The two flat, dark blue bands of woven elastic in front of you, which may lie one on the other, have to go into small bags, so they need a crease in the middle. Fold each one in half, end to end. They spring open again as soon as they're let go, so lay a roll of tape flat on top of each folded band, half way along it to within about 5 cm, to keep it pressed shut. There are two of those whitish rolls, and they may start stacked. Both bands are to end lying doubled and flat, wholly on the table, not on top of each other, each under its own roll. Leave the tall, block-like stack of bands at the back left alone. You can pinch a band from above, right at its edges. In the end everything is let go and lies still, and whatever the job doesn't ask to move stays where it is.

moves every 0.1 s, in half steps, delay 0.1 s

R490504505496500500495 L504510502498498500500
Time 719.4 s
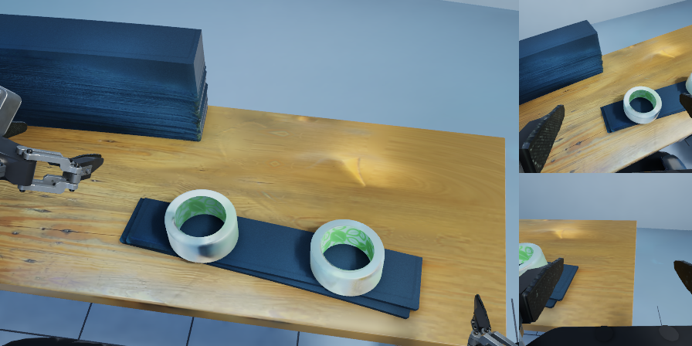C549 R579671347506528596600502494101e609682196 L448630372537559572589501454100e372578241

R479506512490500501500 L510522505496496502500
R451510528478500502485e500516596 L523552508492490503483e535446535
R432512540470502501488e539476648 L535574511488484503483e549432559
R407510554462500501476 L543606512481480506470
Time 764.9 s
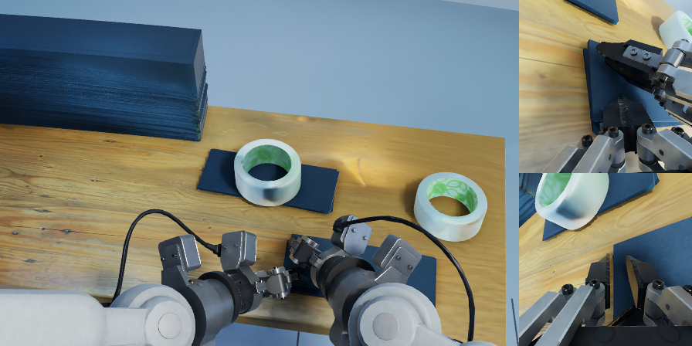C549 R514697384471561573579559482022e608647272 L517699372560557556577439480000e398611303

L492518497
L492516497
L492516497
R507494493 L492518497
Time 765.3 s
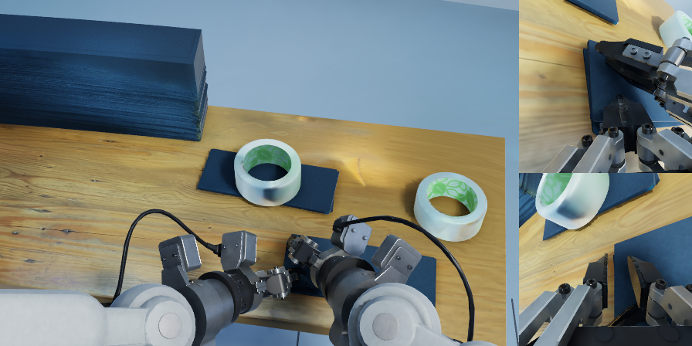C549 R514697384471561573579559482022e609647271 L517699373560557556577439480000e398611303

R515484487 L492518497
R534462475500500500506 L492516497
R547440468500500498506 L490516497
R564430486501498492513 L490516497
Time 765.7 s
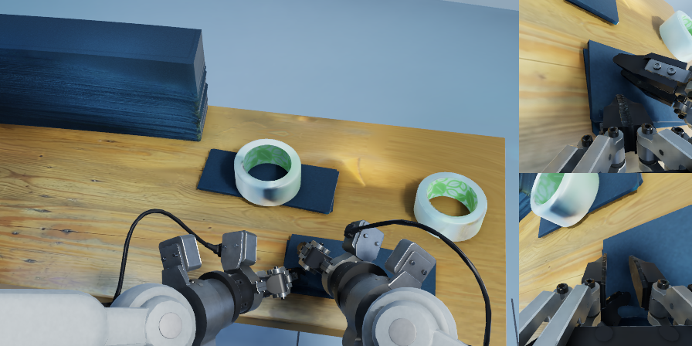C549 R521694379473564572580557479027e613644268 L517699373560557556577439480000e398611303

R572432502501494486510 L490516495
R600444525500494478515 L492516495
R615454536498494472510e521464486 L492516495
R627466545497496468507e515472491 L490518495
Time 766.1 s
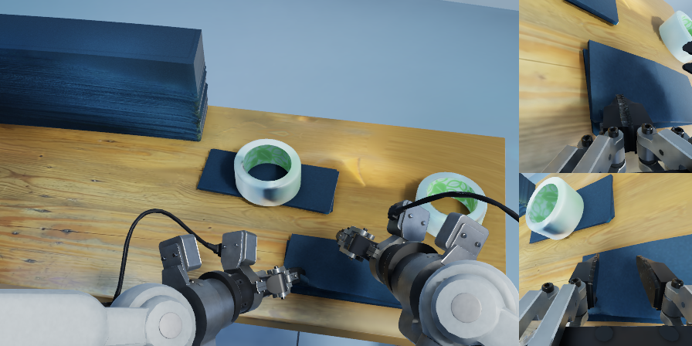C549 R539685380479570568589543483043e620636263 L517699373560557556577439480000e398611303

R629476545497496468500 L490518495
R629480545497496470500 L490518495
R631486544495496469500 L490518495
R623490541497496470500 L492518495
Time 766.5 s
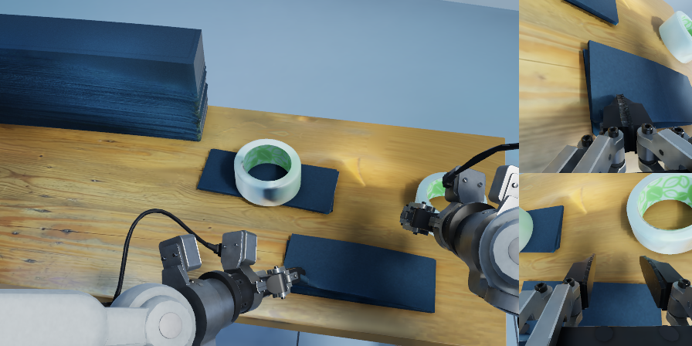C549 R560684386491576564596523486045e622631262 L517699373560557556577439480000e398611303

R615492538496498472500 L492518495
R592496530496498478500 L490518495
R574494527498498482500e499458508 L490518495
R545492518499498488500e499454506 L490518495
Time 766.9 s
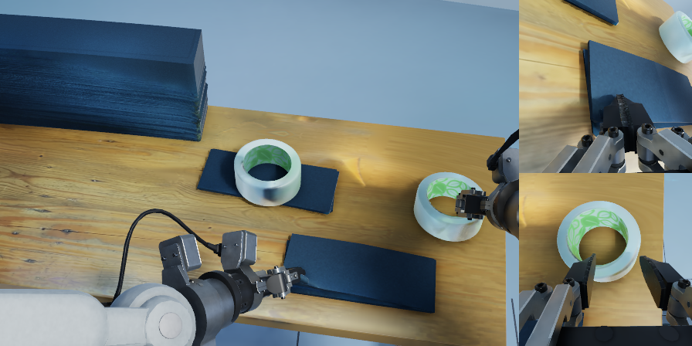C549 R582685392504579561599503489045e622625263 L517699373560557556577439480000e398611303

R533490515501498492500 L490518495
R511490511 L490518495
R503492506e500486502 L492518495
R497490506e500488502 L492518495
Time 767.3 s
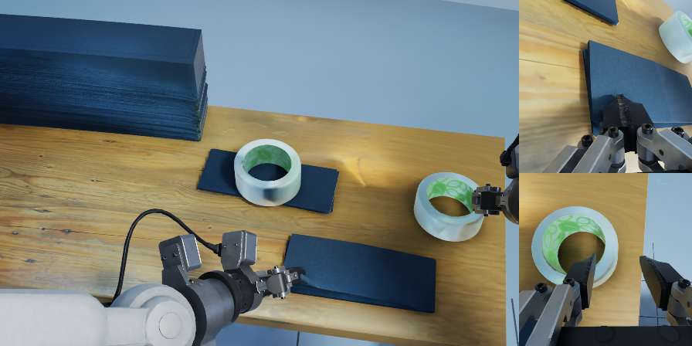C549 R586685393507580560599500489045e622621264 L517699373560557556577439480000e398611303

R499488506 L490518495
R497490506 L490518495
R497490506 L490518495
R497492506 L490518495
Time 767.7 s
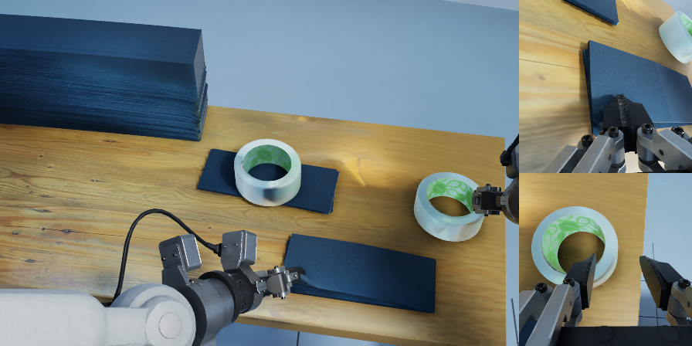C549 R586685393507580560599499489045e622620264 L517699373560557556577439480000e398611303

R500492504 L490518495
R500496502 L492518495
L492518495
L490518495
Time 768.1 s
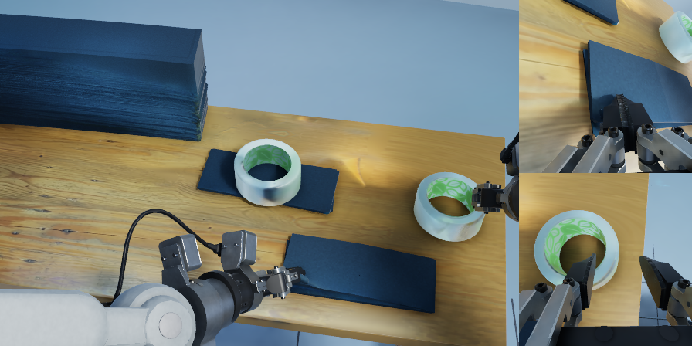C549 R586684394507579561599500490045e622620264 L517699373560557556577439480000e398611303

L490518495
R499508506 L490518495
R499514512 L490518495
R498534522 L490518495
R499550530e477488530 L490518495
R504552526e475482530 L492518495
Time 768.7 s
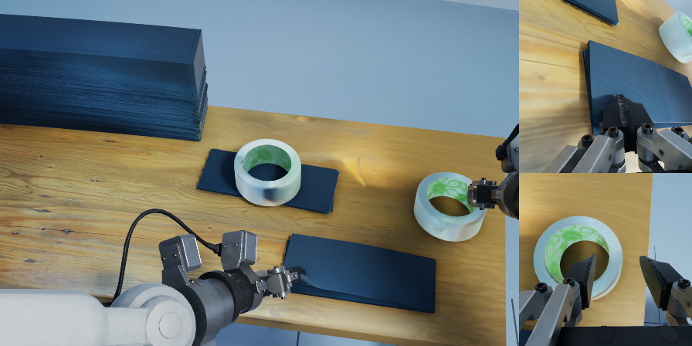C549 R585689398505579561599501490045e619620267 L517699373560557556577439480000e398611303

R510538523 L492518495
R509522517 L490518495
R503518510 L490518495
R504514502500502500460e493488507 L490518495
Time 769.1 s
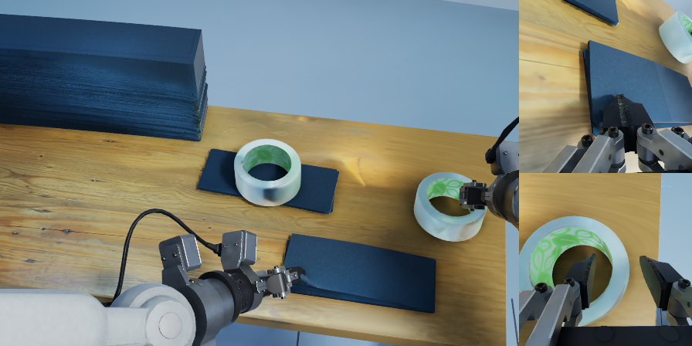C549 R586693402506579561599500490045e616618271 L517699373560557556577439480000e398611303

R502510500500502500460e495486506 L490518495
R502504498498500498465 L490518495
R498502500498498498484 L490518495
R498502498500500500484 L490518495
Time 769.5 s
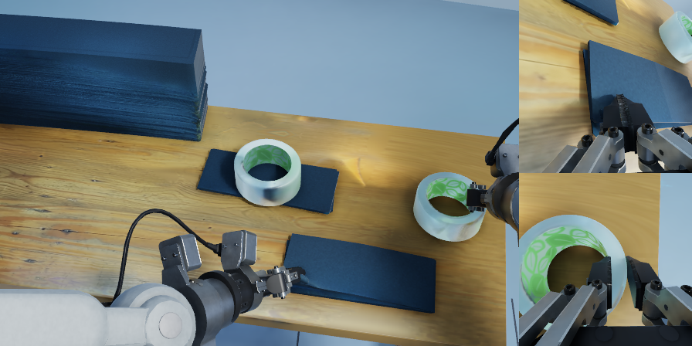C549 R586694402507579561599500489017e616617271 L517699373560557556577439480000e398611303

R500502498500500500484 L492518495
L492518495
L490518495
L490518495
L490518495
L490518495
L490518495
L490518495
L490518495
R500490500 L492518495
R500478500 L492518495
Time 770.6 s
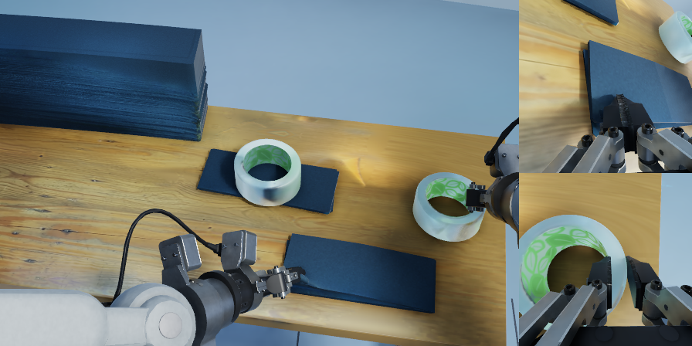C549 R586694402507579561599500489017e616617271 L517699373560557556577439480000e398611303

R498456500 L490518495
R496438502e500456496 L490518495
R476442494e501454494 L490518495
R463456483 L490518495
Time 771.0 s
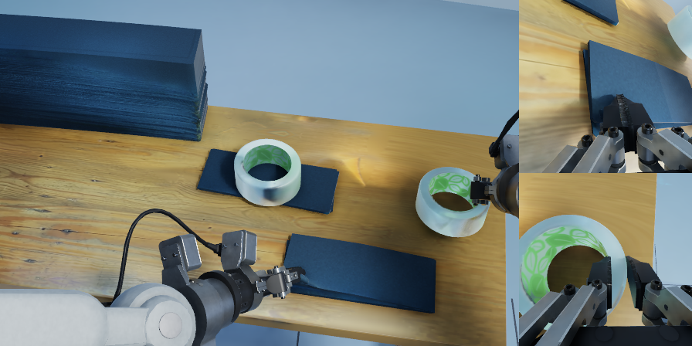C549 R586688401507580560599500489017e616613271 L517699373560557556577439480000e398611303

R433482458 L490518495
R416490446 L490518495
R399492439 L490518495
R395488439 L492518495
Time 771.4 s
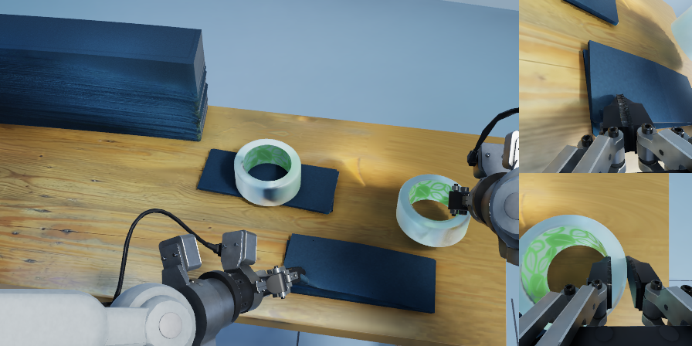C549 R574686392508579560599499488017e617609269 L517699373560557556577439480000e398611303

R405488441e494490503 L492518495
R412490448 L490518495
R424494455 L490518495
R431498458 L490518495
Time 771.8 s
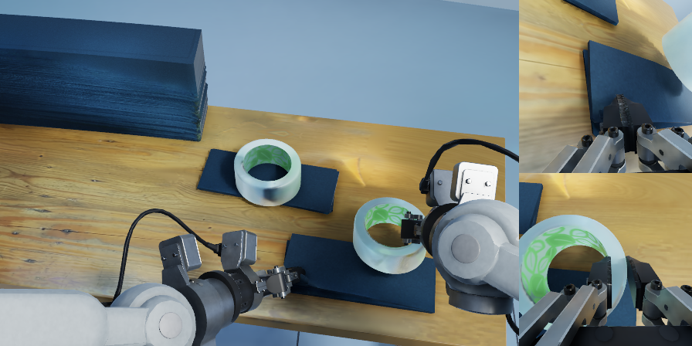C549 R557685381508579560599499488017e616608270 L517699373560557556577439480000e398611303

R448508469 L490518495
R460522478 L490518495
R481530490 L490518495
R490530497 L490518495
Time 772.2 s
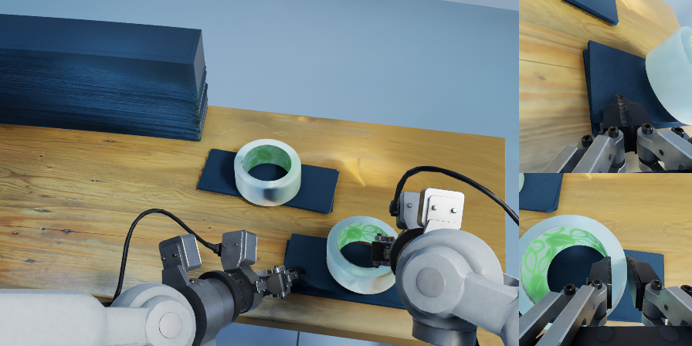C549 R548689375507579561599499489017e614610272 L517699373560557556577439480000e398611303

R498520502e500524502 L490518495
R498512502e502520500 L492518495
R498504502500502502520 L493518493
R500504502500500502520 L490518495
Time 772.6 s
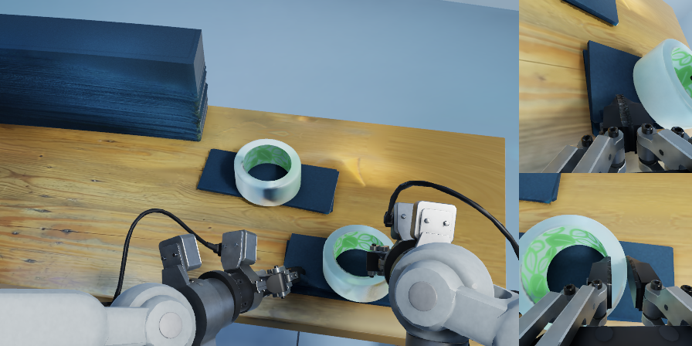C549 R548692375507579561599499489018e614613273 L517699373560557556577439480000e398611303

R500502500500500500517 L490518495
R502500500500502500505 L490518495
L491518493
L491518493
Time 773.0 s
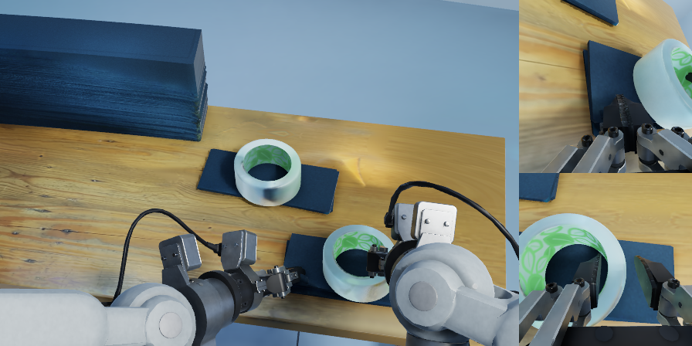C549 R548692375507579561599499489035e614613272 L517699373560557556577439480000e398611303

L493518493
L493518493
L490518495
L490518495
L490518495
L491518493
L491518493
L493518493
L493518493
R499470492 L490498495
R497442484 L490478495
R498420480 L475454492498500502514
R502424474 L467432491500502500507
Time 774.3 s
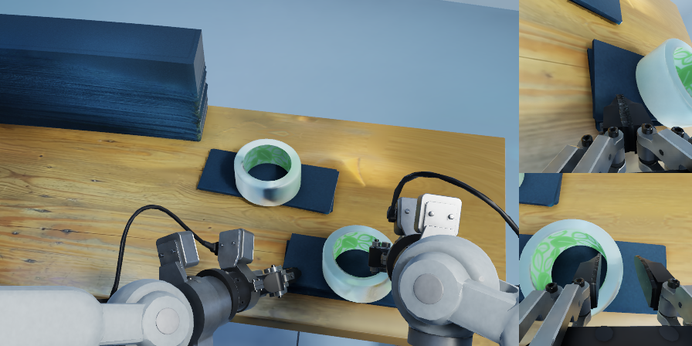C549 R548684372507579560599500488035e616610270 L514696372559560554578440481001e395609300

R515434461502498500510e529486462 L453430486500500500528
R526438452502498500510e538492451 L448432477502500498523
R524452454500498500510 L454446476502500498532
R517456461502498500505 L462456479500500500520
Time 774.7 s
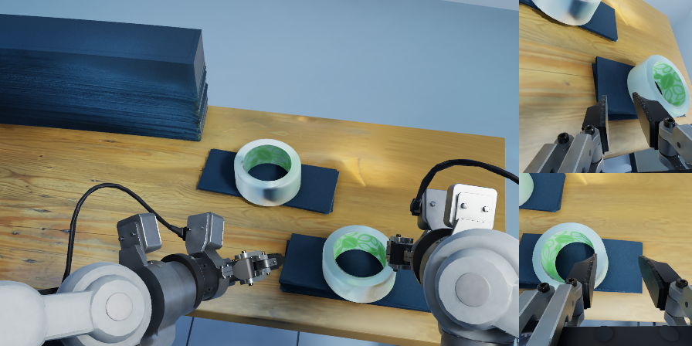C549 R553673364507579560599500488045e621607263 L504684368559559555578440482032e385605291

R512470475 L477468484500500500517
R510480483 L487476493502500500509
R503492490 L497490494500502500505
R500496496 L498494498
